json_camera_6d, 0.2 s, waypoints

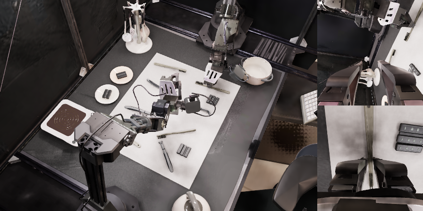R 210 -84 1233, -1 58 82, -40 75 -53, 8. L 66 -95 1057, 32 -67 67, 17 74 65, 28. Camera 989, 0 -56 -83
{"right": {"position": [0.210, -0.084, 1.233], "rotation": [0.918, 0.330, -0.222, -0.397, 0.747, -0.533], "gripper": 0.008}, "left": {"position": [0.066, -0.095, 1.057], "rotation": [0.931, 0.098, -0.352, 0.169, 0.738, 0.653], "gripper": 0.028}}

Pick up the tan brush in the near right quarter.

{"right": {"position": [0.211, -0.091, 1.233], "rotation": [0.915, 0.333, -0.229, -0.404, 0.741, -0.537], "gripper": 0.000}, "left": {"position": [0.066, -0.094, 1.057], "rotation": [0.931, 0.099, -0.351, 0.168, 0.739, 0.653], "gripper": 0.028}}
